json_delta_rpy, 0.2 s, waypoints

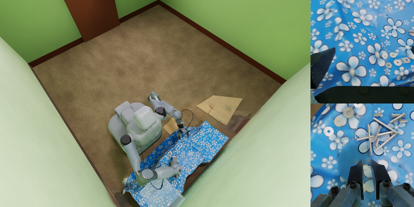R 384 52 50, -25 23 -94, 67 74 0, 12. L 295 320 108, 77 -26 -59, -29 -96 4, 101. Camera 440 -253 1860, -36 31 -88, 66 76 0

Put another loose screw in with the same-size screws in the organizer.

{"right": {"position": {"x": -2.9, "y": 9.1, "z": -5.9}, "rotation": {"roll": -0.4, "pitch": -0.2, "yaw": 1.2}}}
